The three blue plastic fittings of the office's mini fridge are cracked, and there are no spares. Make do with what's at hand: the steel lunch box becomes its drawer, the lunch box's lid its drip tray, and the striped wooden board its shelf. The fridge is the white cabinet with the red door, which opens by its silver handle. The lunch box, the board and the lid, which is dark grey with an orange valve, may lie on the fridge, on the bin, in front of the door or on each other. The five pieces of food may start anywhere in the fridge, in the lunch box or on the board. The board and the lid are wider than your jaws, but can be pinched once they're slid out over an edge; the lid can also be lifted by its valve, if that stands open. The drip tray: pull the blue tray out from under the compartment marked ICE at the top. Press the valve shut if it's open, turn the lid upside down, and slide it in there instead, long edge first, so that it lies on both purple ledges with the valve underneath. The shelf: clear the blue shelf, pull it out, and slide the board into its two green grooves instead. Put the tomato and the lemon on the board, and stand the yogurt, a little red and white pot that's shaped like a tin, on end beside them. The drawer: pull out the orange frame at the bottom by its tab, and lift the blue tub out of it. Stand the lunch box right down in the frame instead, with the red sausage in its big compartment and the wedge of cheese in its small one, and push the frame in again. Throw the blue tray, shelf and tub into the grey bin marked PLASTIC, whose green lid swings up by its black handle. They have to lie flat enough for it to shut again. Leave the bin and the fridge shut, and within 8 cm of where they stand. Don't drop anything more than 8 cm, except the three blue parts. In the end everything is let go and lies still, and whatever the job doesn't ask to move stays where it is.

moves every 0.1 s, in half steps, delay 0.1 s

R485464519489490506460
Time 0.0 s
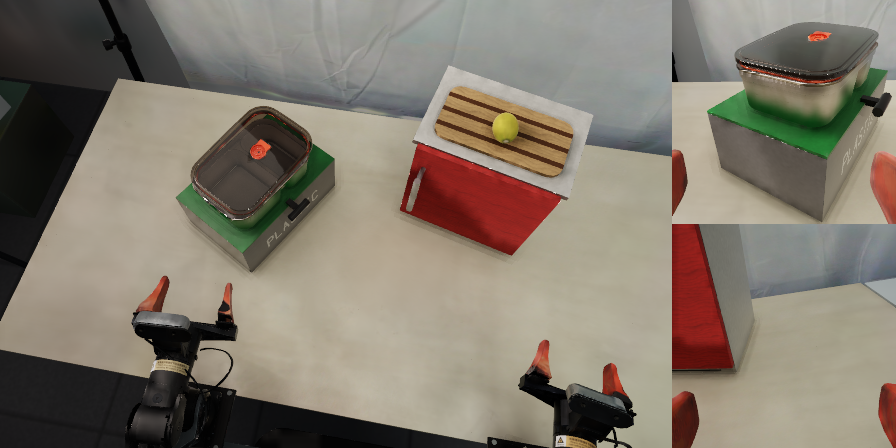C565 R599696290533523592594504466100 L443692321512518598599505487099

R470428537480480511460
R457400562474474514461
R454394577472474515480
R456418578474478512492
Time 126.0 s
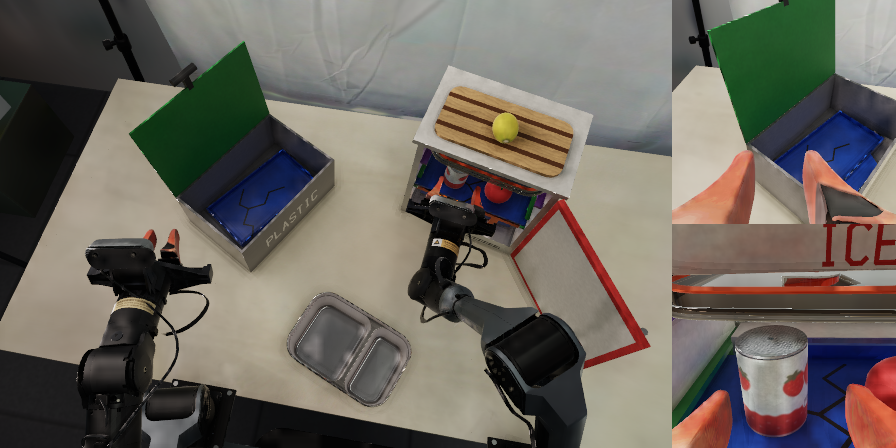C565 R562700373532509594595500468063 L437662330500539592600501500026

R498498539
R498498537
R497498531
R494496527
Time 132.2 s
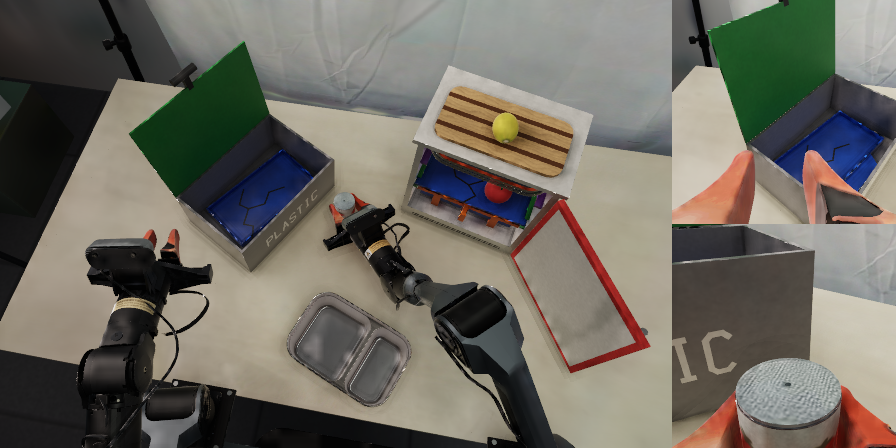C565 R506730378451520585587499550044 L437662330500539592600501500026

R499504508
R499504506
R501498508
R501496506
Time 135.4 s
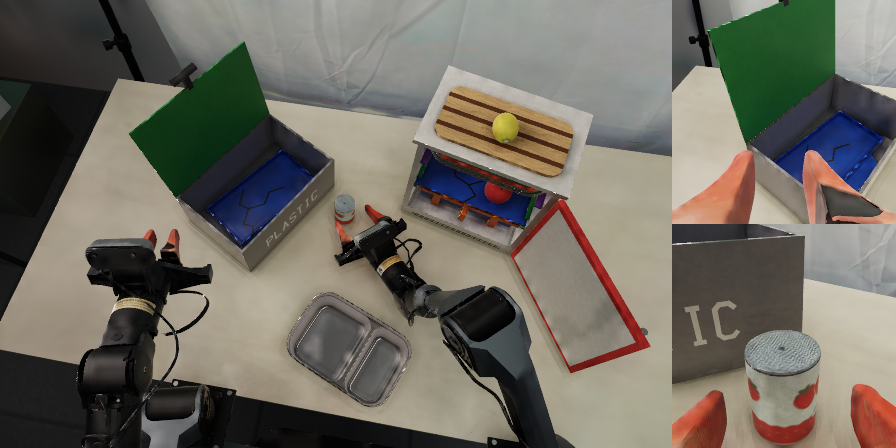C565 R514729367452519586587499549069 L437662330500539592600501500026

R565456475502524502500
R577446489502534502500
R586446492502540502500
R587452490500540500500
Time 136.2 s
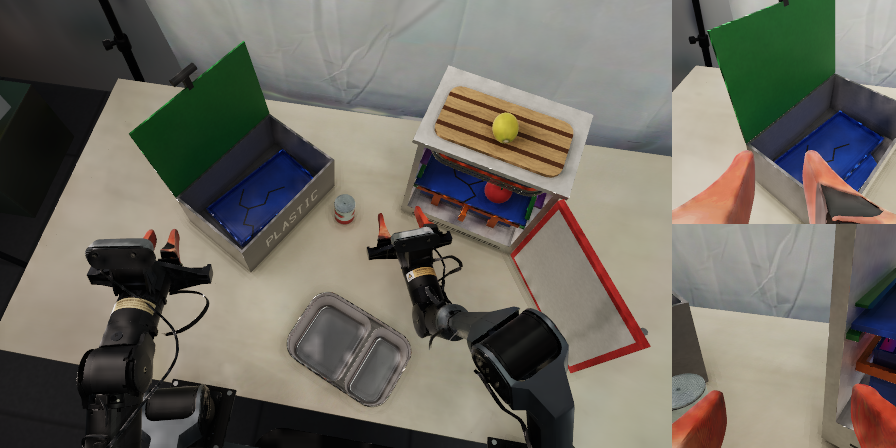C565 R537713363485517597599500516069 L437662330500539592600501500026

R572484480496530499500
R578482481496532499500
R568484485496528499500
R573482486498530498500
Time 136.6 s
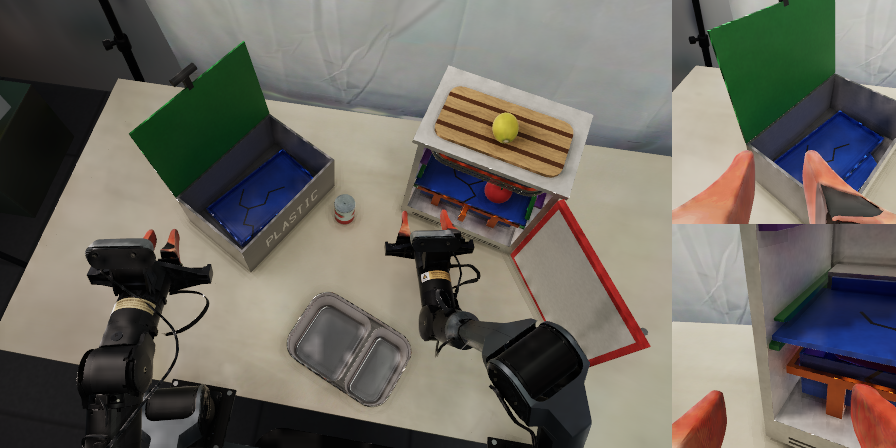C565 R548709360502518598600501498069 L437662330500539592600501500026

R577482489498532498500
R569486489498528498500
R574486492498530498500
R574486492499530496500
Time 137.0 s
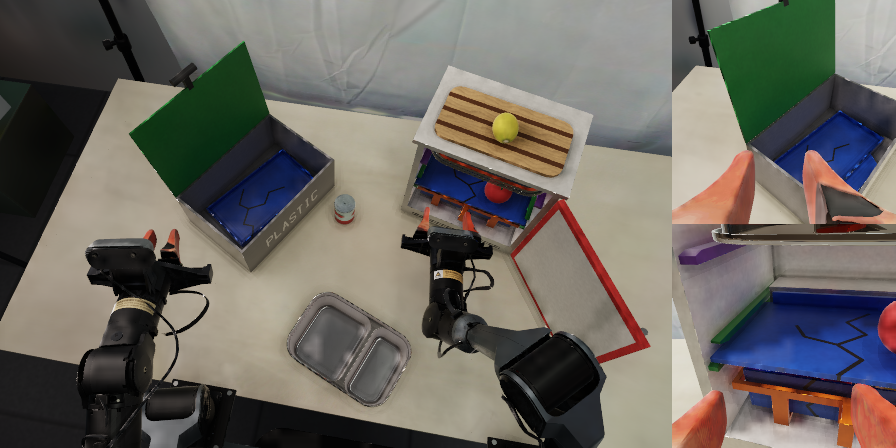C565 R558705358517518597598501482069 L437662330500539592600501500026

R572486494499530496500
R552488496502522498500
R544486497502518498500
R538484498502516498500
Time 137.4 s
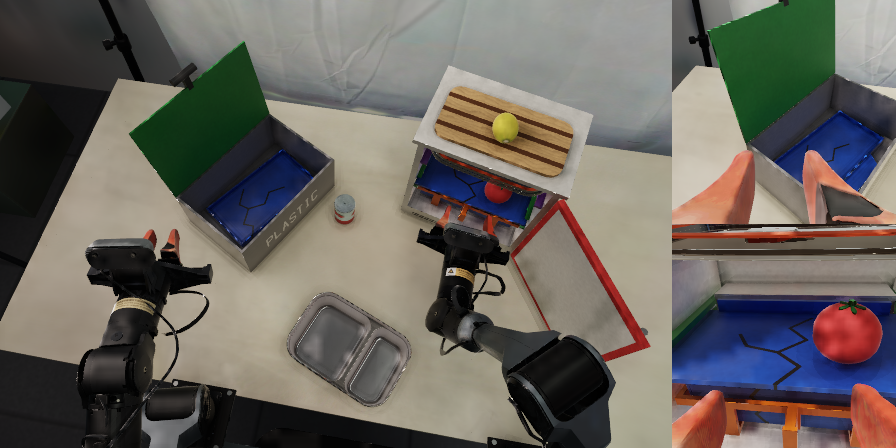C565 R566704357530519594595500470069 L437662330500539592600501500026

R538484498502516498500
R534486496502514498500
R530488497502512498500
R526488500502510498500
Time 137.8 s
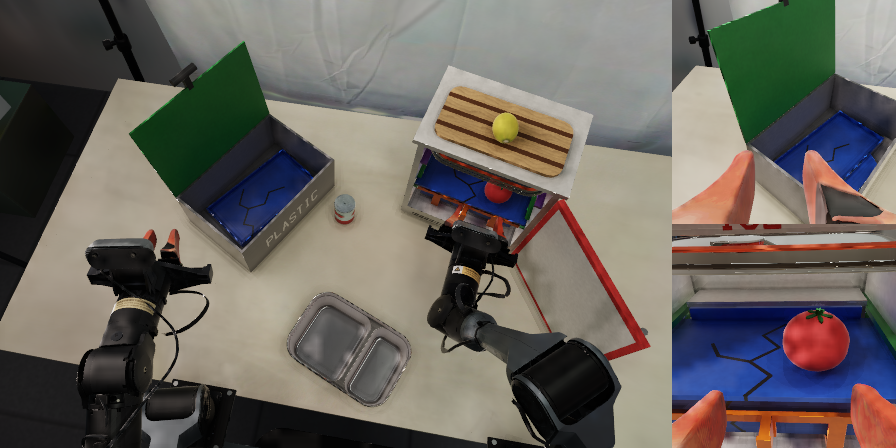C565 R571702356536519591593500463069 L437662330500539592600501500026

R526488500502510498500
R526488500502510500500
R522490498502510500500
R516490501504506497500
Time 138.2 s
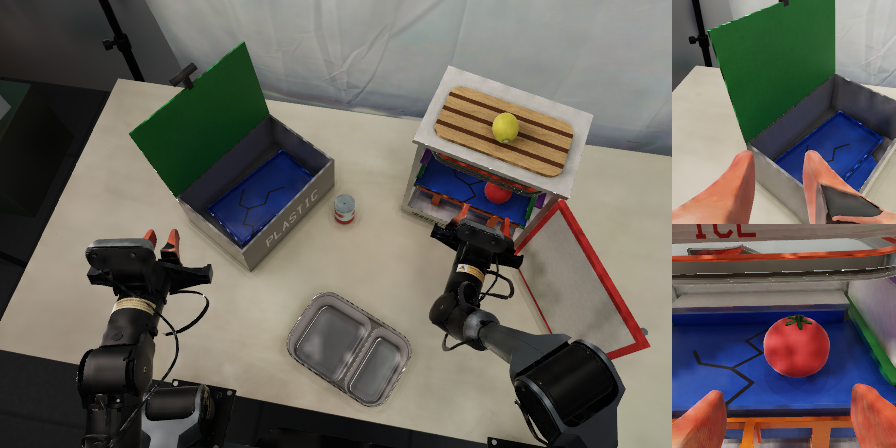C565 R573702356540519589591500459069 L437662330500539592600501500026

R512492502
R509494503
R507494503
R506496501
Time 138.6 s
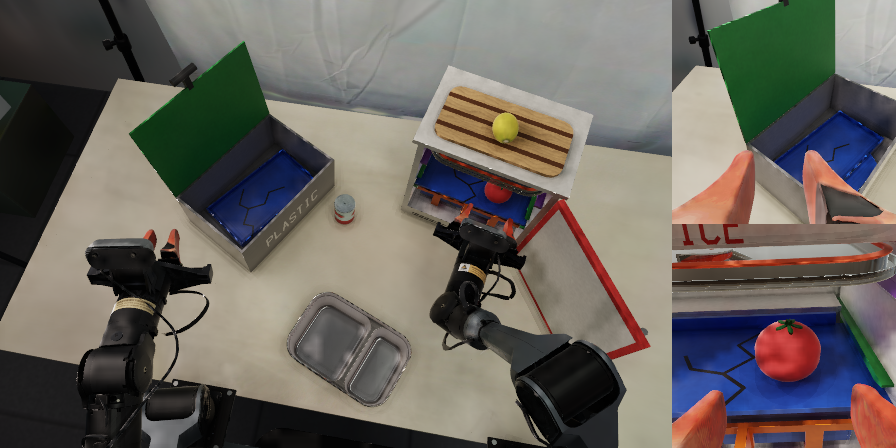C565 R574701356542519589591500458069 L437662330500539592600501500026

R506496501
R504496501
hold
hold
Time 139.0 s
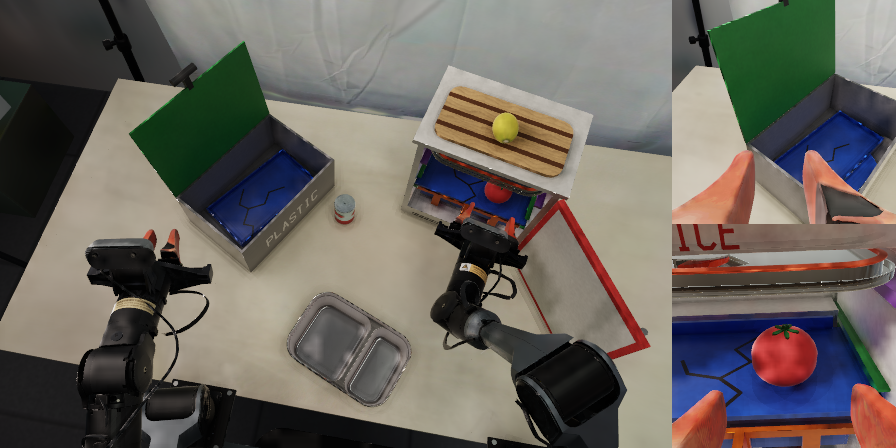C565 R575700356542517589590499457069 L437662330500539592600501500026

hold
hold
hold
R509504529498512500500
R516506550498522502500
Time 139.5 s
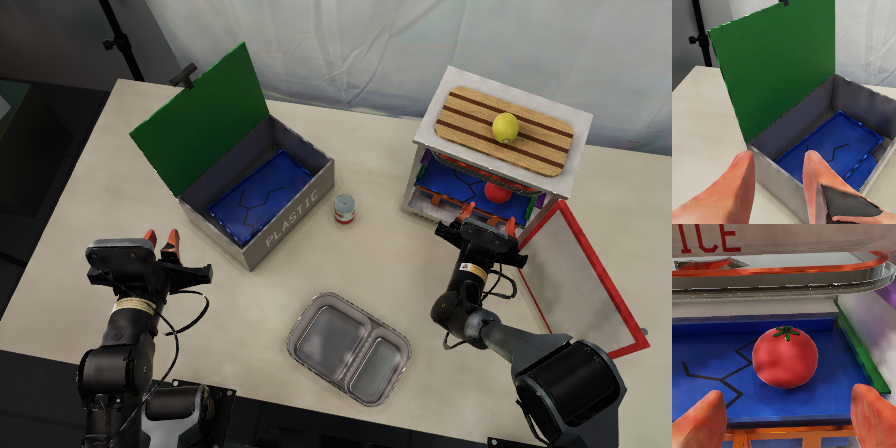C565 R575700357543517589590499457069 L437662330500539592600501500026

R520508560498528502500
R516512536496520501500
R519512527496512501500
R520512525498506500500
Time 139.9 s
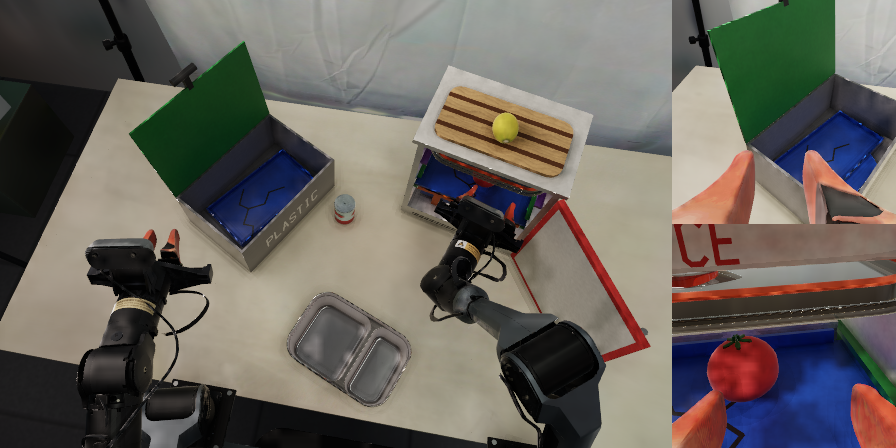C565 R577701365552517583585500447069 L437662330500539592600501500026

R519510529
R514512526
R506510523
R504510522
